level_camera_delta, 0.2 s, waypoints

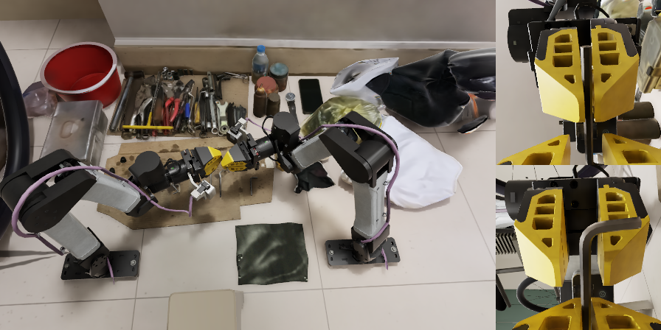R -54 692 394, -89 -1 -45, -2 100 1, 4. L -78 689 415, 90 0 44, -1 100 2, 19. Camera 863, 1 87 49, 100 -1 0

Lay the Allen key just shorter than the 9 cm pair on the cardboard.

R517501508500500499496 L482504490499499501501
